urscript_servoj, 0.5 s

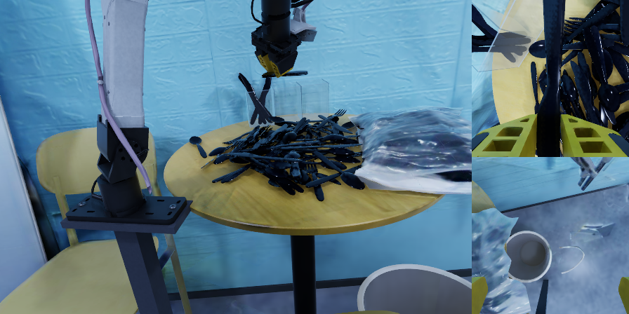R joints -13 76 99 -83 -6 -12, 276 -374 313, 50 0 -87, 1 -100 1, 94. L joints -42 105 94 -64 -22 0, 342 111 165, 43 12 -89, -54 -76 -36, 15. Camera -416 -4 283, 88 27 -38, 25 -96 -12
servoj([-0.2343, 1.3342, 1.7234, -1.4534, -0.1096, -0.2106]) # right
rq_move(0) # right
servoj([-0.7280, 1.8373, 1.6454, -1.1154, -0.3814, -0.0008]) # left
rq_move(213) # left

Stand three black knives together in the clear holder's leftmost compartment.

servoj([-0.6517, 2.0712, 2.1144, -1.3823, -0.6222, 1.0086]) # left
rq_move(224) # left
